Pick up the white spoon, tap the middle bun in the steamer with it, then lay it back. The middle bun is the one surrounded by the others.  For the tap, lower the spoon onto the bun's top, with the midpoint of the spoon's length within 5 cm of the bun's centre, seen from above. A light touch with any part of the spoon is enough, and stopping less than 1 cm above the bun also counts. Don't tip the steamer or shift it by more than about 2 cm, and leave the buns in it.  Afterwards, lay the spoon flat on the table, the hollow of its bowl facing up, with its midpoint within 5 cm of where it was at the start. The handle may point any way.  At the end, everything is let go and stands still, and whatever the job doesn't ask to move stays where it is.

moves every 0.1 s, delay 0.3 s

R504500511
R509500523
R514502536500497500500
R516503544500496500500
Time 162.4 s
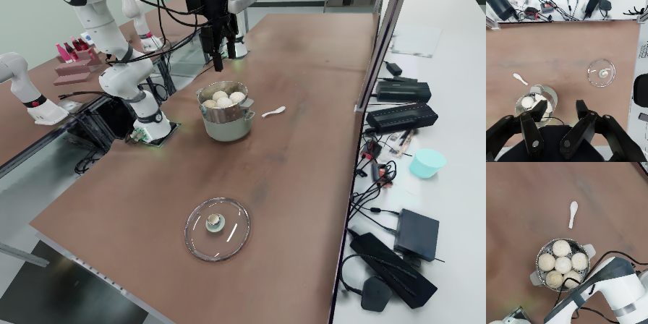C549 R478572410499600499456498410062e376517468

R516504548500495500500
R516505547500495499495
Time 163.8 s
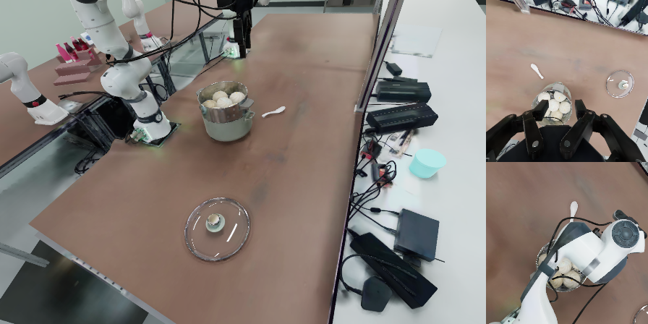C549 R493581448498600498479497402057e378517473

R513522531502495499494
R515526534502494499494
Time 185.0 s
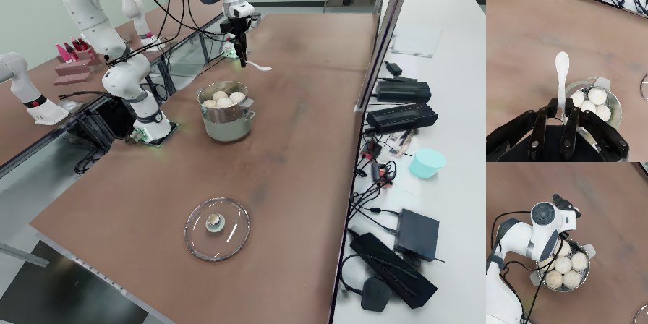C549 R491611498506600493477494403015e371516482

R543524517495518494490
R540527517495517494490
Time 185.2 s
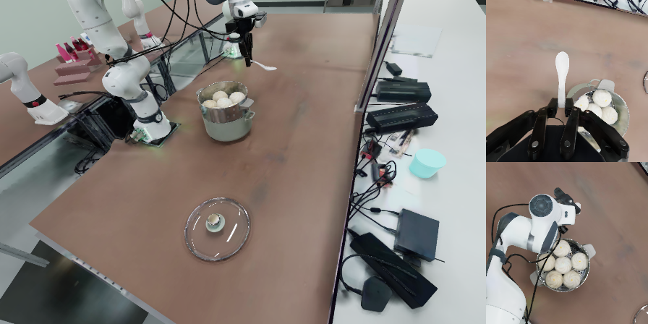C549 R497613501508599491468493405015e377517481

R535533516495517494490
R531536514495517494490
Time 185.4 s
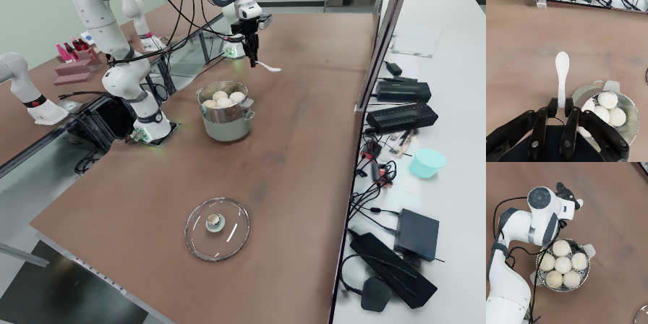C549 R503617503509599488459493409015e384519480

R528538511495517493490
R524540508495517493490
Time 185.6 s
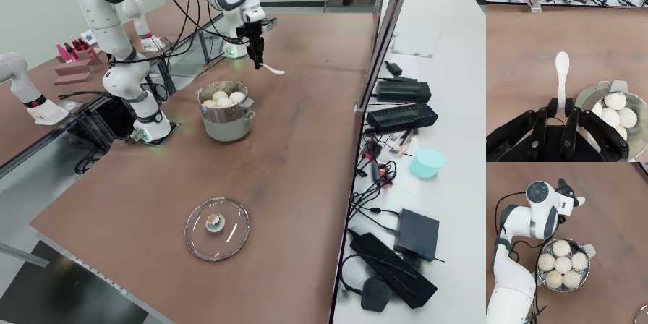C549 R508622506510599486451493413015e390521480

R520542504495518493490
R517542503496517493490
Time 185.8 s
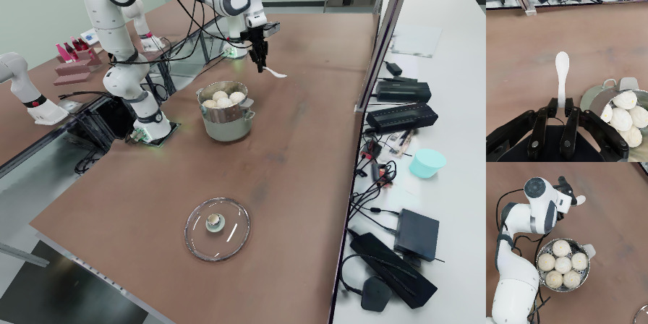C549 R511629508511598484443493418015e396523480

R514543501496517492490
R511543499495517492490
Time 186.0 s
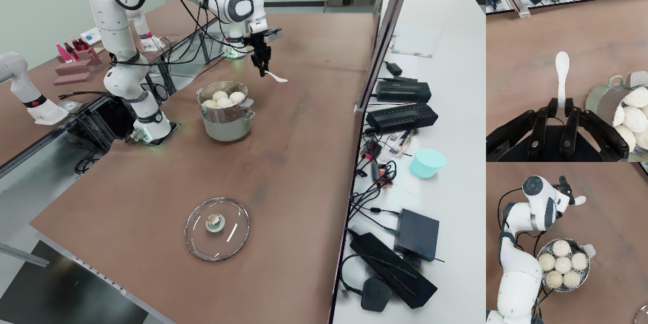C549 R513636510511598481435493424015e400526480

R509543498495517492490
R506544498495516493490
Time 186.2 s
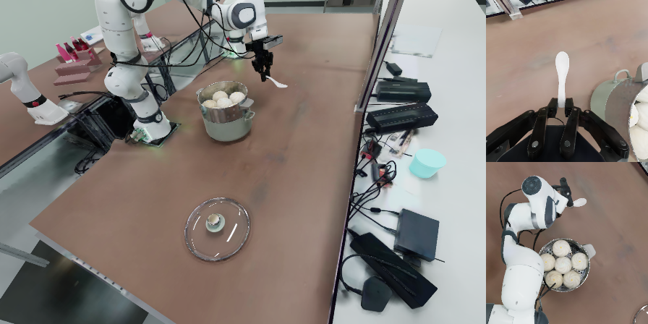C549 R514643510512597480428494431015e404528480

R506544499495515493490
R506544498495514492490
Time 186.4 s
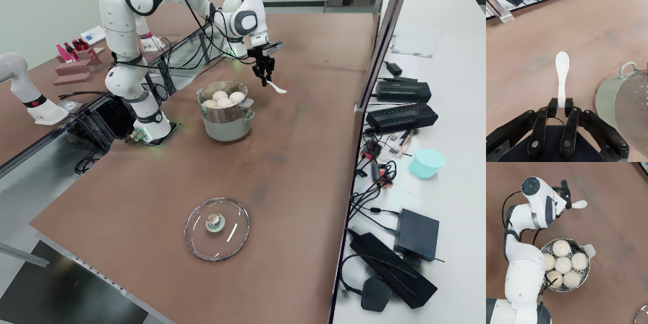C549 R515650510512596477422495438015e408531481

R507531499496510493490
R507530499497506495490
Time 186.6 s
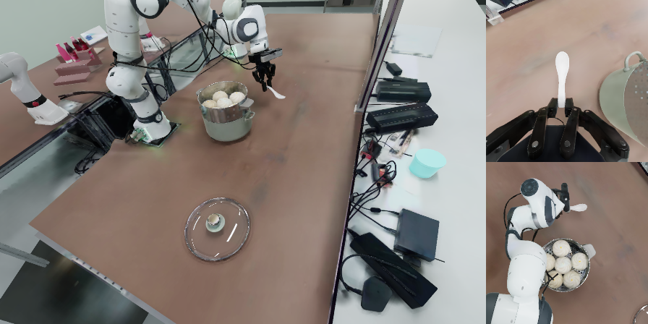C549 R515658510512596474416496445015e411533483

R508528499498503496490
R508527498498502496490
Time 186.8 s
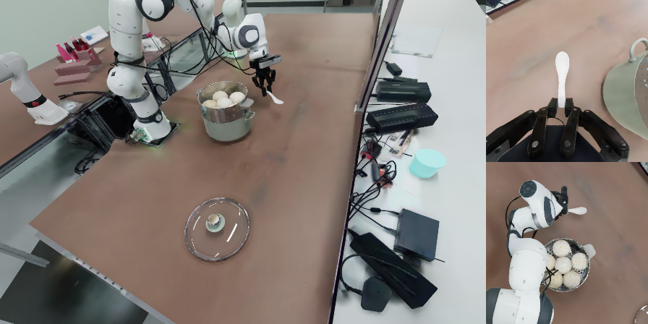C549 R515665510513595472413497451015e414536484

R508523499497501496490
R508520500497501496490
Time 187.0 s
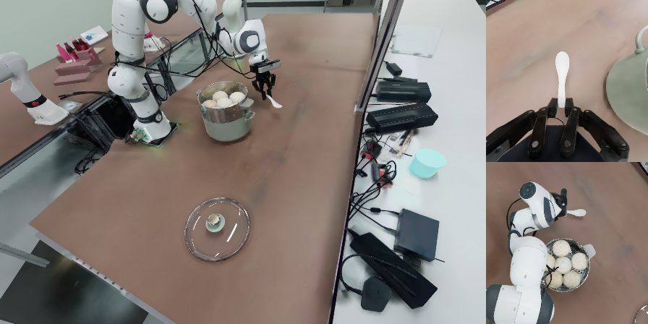C549 R514669510512595472412497453015e416538485

R508516501498500496490
R508513501498499497490
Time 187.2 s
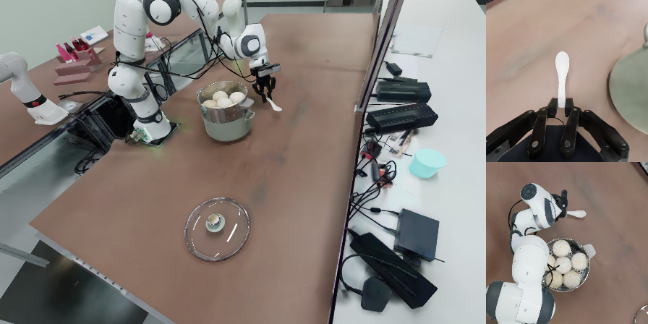C549 R515674510512595471411498455015e418540485

R508510500498499497490
R508505500498499497490
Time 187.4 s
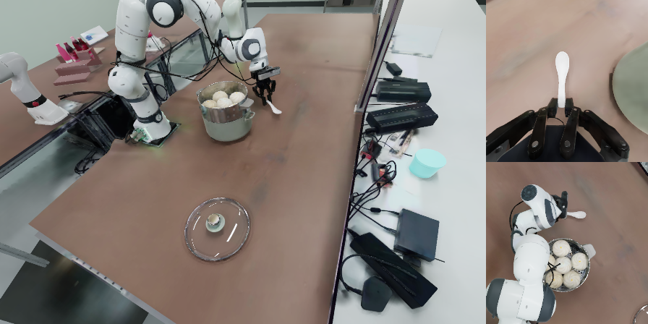C549 R515677510512595471411498455015e420542485

R508504500498499496490
R507504500498499496490
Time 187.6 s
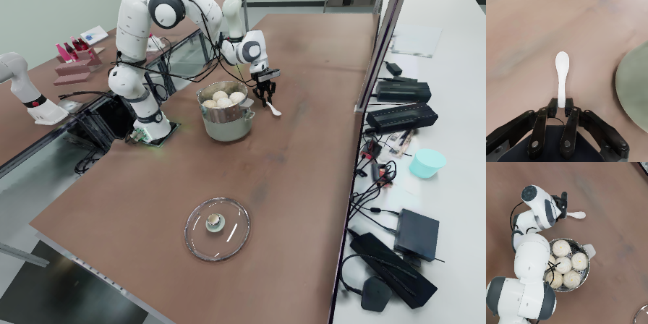C549 R515680510512595471411498455015e421543486

R507506500498499496490
R506506500498499497490
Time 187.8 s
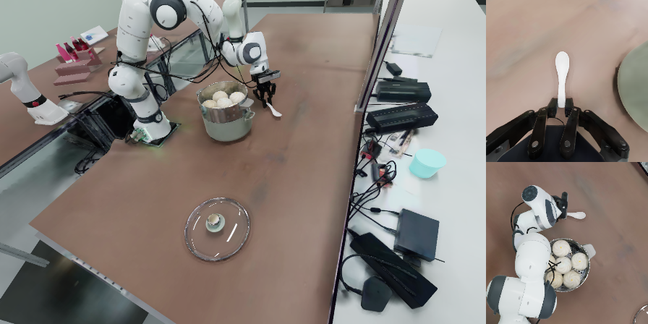C549 R515681510512595471411498455015e422544486

R506506500498499497490
R506503500498499497490
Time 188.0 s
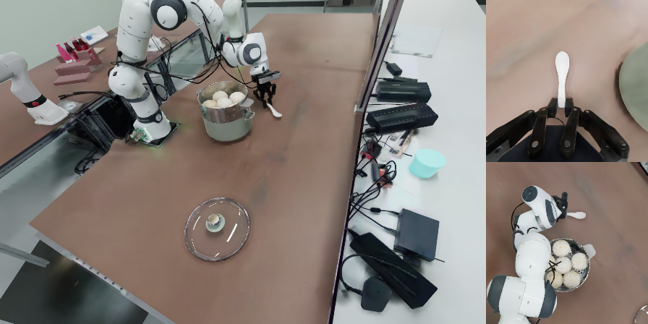C549 R515682510512595471411498455015e422544486

R506502500498499497490
R506502500498499497490
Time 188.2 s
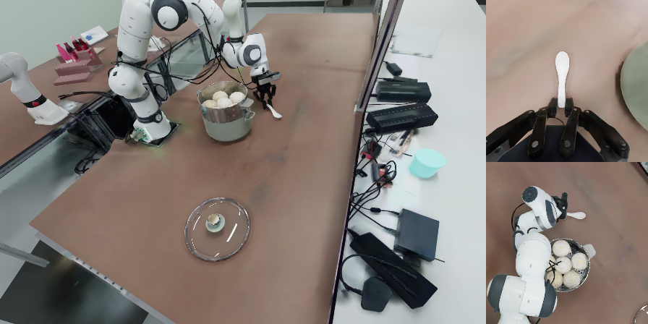C549 R515683510512595471410498456015e422544486

R506502500498499497490
R506502500498499497490
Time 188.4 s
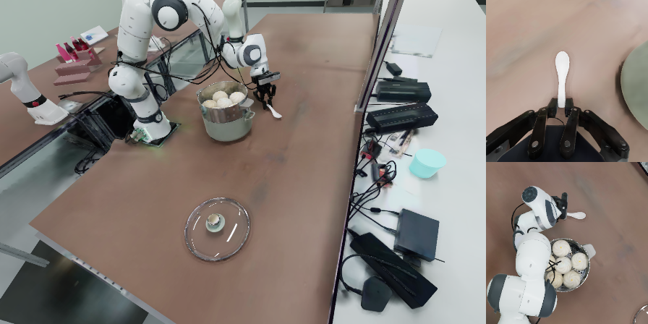C549 R515683510513595471410498456015e422545486

R506502500498499497490
R505502500
R503502501
R502502500
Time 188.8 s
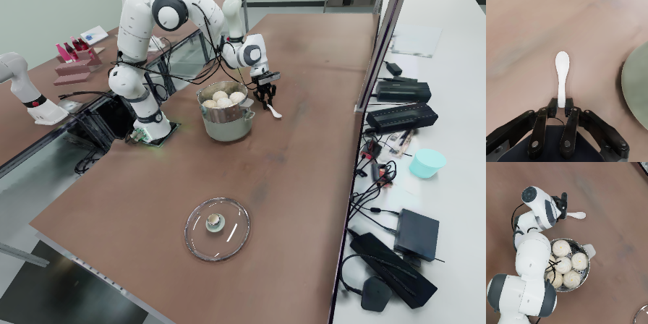C549 R516683510514594470411499455015e422545486

hold
hold
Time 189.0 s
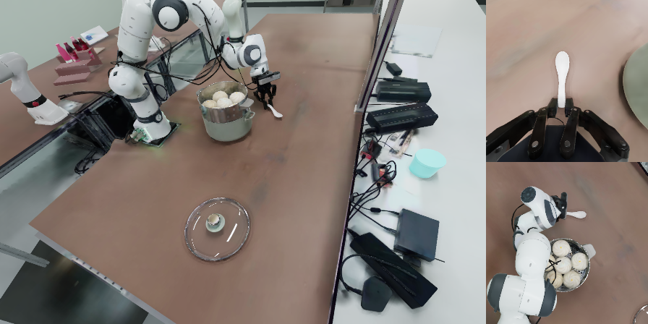C549 R516683510515594469411500455015e423545487

hold
hold
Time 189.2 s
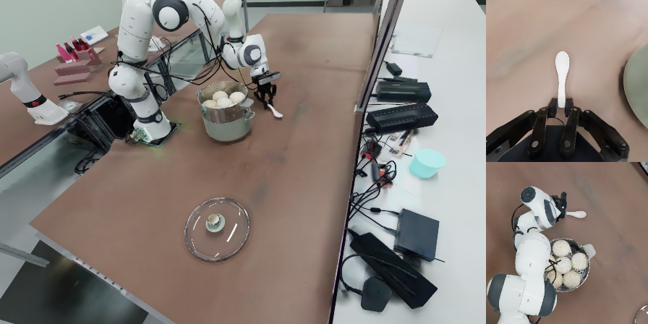C549 R517683510515594469411500455015e423545487

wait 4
R500501500500500500517
R500501500500500501517
R500501500500500501517
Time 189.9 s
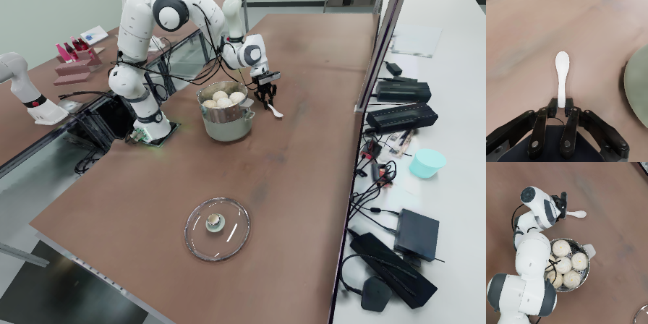C549 R517683510515594469411500455015e423545487

R500501501500500500510
hold
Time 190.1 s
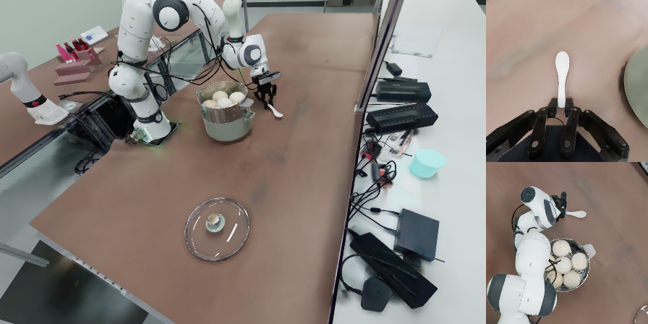C549 R517683510515594469411500455021e423545487

hold
hold
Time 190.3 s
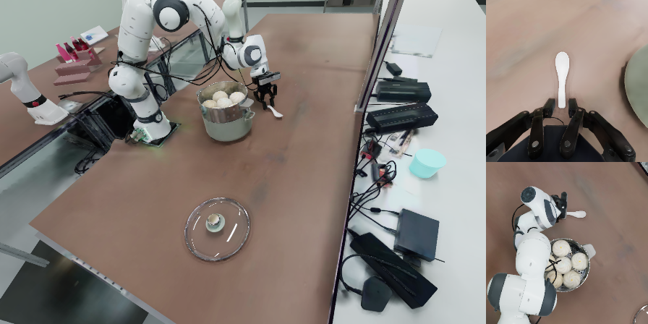C549 R517683510515594469411500455032e423545487

hold
hold
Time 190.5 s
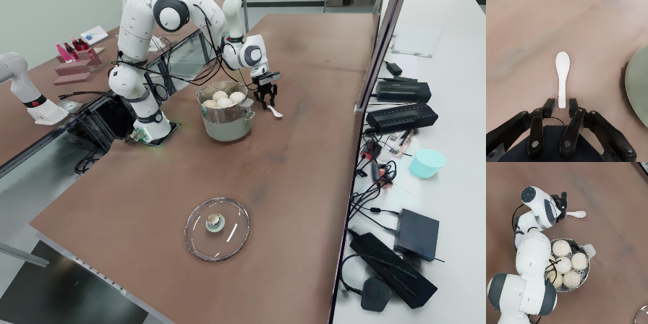C549 R517683510515594469411500455031e423546487

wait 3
R499493500500500500509
R499486500500500500509
R499472499500500500516
R499457499500500500508
R498443498500500501515
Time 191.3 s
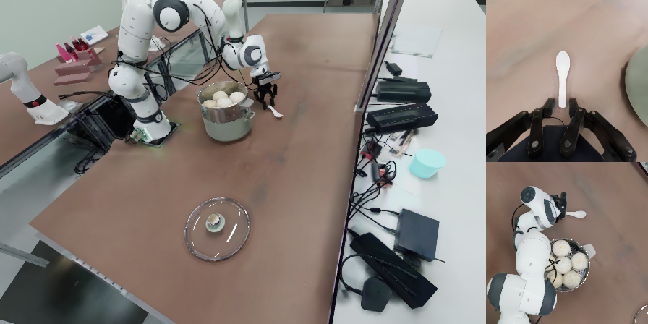C549 R517683510515594469411500455040e423546487

R494434497500500502507
R491438496500500503514
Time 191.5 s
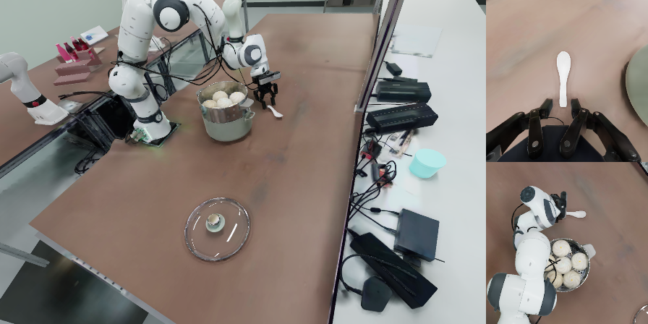C549 R518681511517594469411501455047e422545487

R489447495501500503507
R487465494501500504507
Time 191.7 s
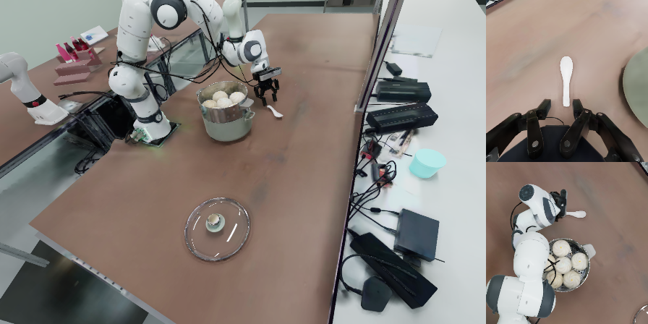C549 R519674511518593469411502455055e420542487

R486480494501500504500
R485489494501500504500
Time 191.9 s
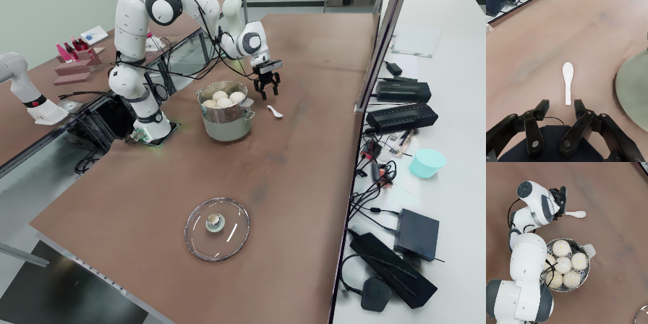C549 R520666511518593468411502455062e417539487

R485492495501500505500
R486491495501500504500
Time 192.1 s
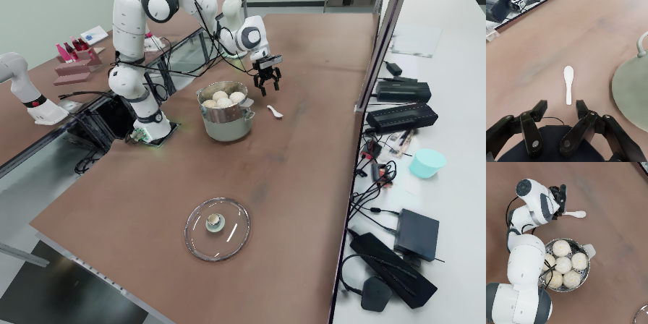C549 R520663511519593468411502455062e416537486

R487490496502500504500
R489490496501499503500
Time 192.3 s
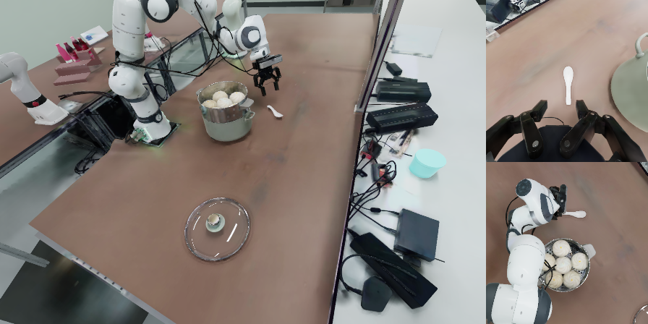C549 R520663511518593468411502455062e415537486

R491491496
R494494498
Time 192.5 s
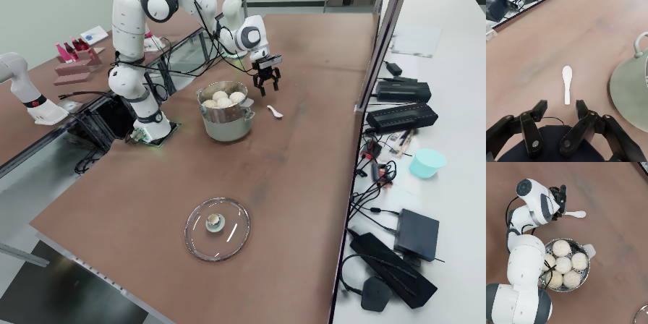C549 R519663511517594469411501455062e415537486

R496498500
hold
